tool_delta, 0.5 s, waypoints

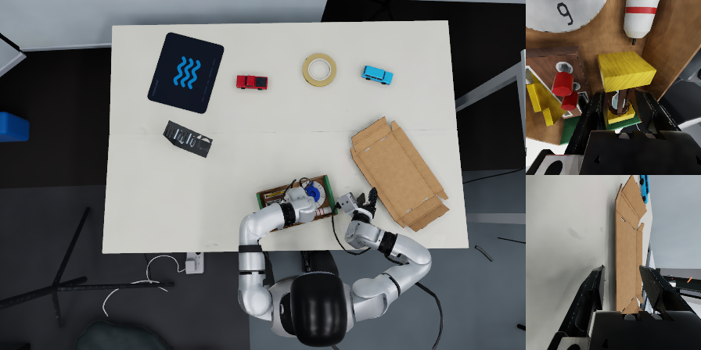R 338 1172 69, 37 52 77, 49 -82 31, 48. L 61 1193 -9, -19 93 -32, 26 -26 -93, 38. Camera 1222, 0 99 11, 100 0 0

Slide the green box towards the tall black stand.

R500500500500500500501 L502497463501503500499
